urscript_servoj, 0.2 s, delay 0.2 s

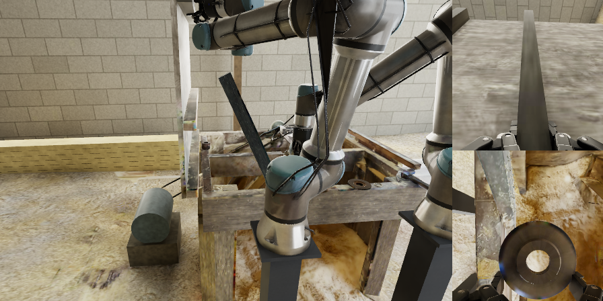R joints -32 -99 -122 -48 90 -211, 358 73 70, 0 0 -100, 100 -2 0, 80. L joints -55 -80 -107 8 95 -89, 540 491 657, 77 64 2, 1 2 -100, 37. Camera -599 475 531, 92 -10 -37, -10 -99 0
servoj([-0.5601, -1.7350, -2.1324, -0.8430, 1.5710, -3.6753]) # right
rq_move(22) # right
servoj([-0.9572, -1.4015, -1.8637, 0.1418, 1.6550, -1.5538]) # left
rq_move(149) # left

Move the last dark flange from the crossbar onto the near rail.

servoj([-0.4767, -1.5964, -2.4592, -0.6554, 1.5708, -3.5842]) # right
rq_move(139) # right
rq_move(254) # left
